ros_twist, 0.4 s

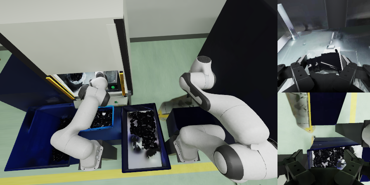R 324 -387 295, -4 0 -100, -100 2 4, 85. L 859 390 36, 82 24 -52, 19 -97 -15, 70. Camera -121 -18 1128, 49 -1 -87, -7 -100 -2

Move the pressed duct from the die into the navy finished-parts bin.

right_twist: {linear: {x: 0.000, y: 0.000, z: 0.000}, angular: {x: 0.00, y: 0.00, z: 0.00}}
right_gripper: {position: 0.085}
left_twist: {linear: {x: 0.002, y: 0.000, z: 0.023}, angular: {x: 0.00, y: 0.00, z: 0.01}}
left_gripper: {position: 0.029}
